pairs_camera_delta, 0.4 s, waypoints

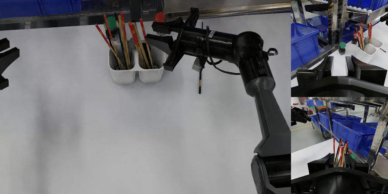R 21 -148 867, -87 -24 44, 41 -84 35, 21. L -304 -106 831, 63 -47 61, 74 60 -30, 21. Camera 1019, 0 -31 -95

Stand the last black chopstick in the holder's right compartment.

R: position x=+17 y=+3 z=-21 rotation rx=+0.5 ry=+1.1 rz=-1.1 grip=+1 | L: position x=+0 y=+0 z=+0 rotation rx=-0.1 ry=+0.0 rz=+0.1 grip=+1
